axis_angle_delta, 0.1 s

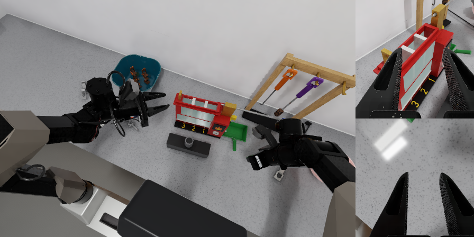R 361 -190 106, 3 30 -95, 73 -65 -18, 33. L 354 158 279, 67 -73 -14, -73 -68 0, 40. Camera 128 4 727, 38 18 -91, 42 -91 0

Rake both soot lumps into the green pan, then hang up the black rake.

right position: -0.2 -1.3 -0.2; rotation: -0.27 0.16 0.95 8.9; gripper: 3.4
left position: 0.0 0.0 0.0; gripper: 4.0
